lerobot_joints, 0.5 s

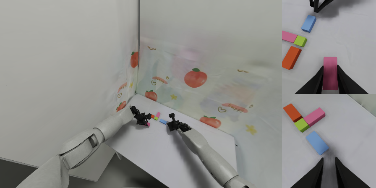R joints -9 -29 30 79 -30 -35 0, 608 -216 32, 60 22 -77, 35 -94 0, 26. L joints 40 21 -64 -55 3 0 60, 593 -5 53, -12 -63 -77, -98 19 0, 28. Torso joints -170. Base. Camera 156 61 874, 70 -1 -71, 1 -100 3
{"right_j1.pos": -8.7, "right_j2.pos": -29.4, "right_j3.pos": 29.8, "right_j4.pos": 79.1, "right_j5.pos": -30.1, "right_j6.pos": -34.5, "right_j7.pos": 0.4, "right_grip.pos": 29, "left_j1.pos": 40.3, "left_j2.pos": 21.5, "left_j3.pos": -64.4, "left_j4.pos": -55.1, "left_j5.pos": 3.0, "left_j6.pos": 0.2, "left_j7.pos": 59.8, "left_grip.pos": 31, "t1.pos": -170.0, "forward.pos": 0.0, "left.pos": 0.0, "turn_left.pos": 0.0}

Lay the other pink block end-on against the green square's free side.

{"right_j1.pos": -8.7, "right_j2.pos": -29.4, "right_j3.pos": 29.7, "right_j4.pos": 79.2, "right_j5.pos": -30.3, "right_j6.pos": -34.7, "right_j7.pos": 0.3, "right_grip.pos": 30, "left_j1.pos": 32.1, "left_j2.pos": 22.7, "left_j3.pos": -56.3, "left_j4.pos": -64.8, "left_j5.pos": 4.7, "left_j6.pos": 18.0, "left_j7.pos": 45.4, "left_grip.pos": 19, "t1.pos": -170.0, "forward.pos": 0.0, "left.pos": 0.0, "turn_left.pos": 0.0}
